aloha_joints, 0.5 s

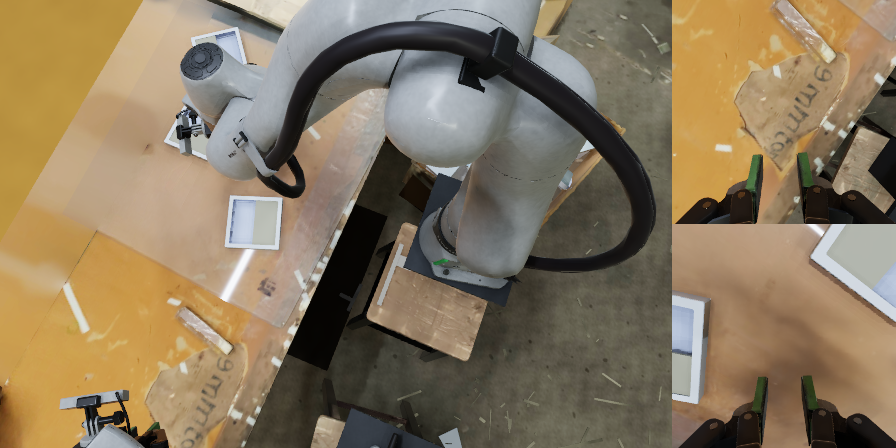R joints 4 13 -4 -138 3 149 -35, 491 -279 69, -3 2 -100, 56 -83 -3, 32. L joints 47 -37 -43 -154 -42 122 93, 391 270 232, 11 -16 -98, -84 -54 0, 32. Camera 165 8 1007, 9 -22 -97, -93 -37 0
[0.826, -0.645, -0.743, -2.680, -0.730, 2.125, 1.624, 0.35, 0.065, 0.221, -0.062, -2.408, 0.061, 2.598, -0.611, 0.35]

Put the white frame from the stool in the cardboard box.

[0.826, -0.645, -0.743, -2.680, -0.730, 2.125, 1.624, 0.35, 0.224, 0.166, -0.046, -2.502, 0.017, 2.671, -0.158, 0.35]
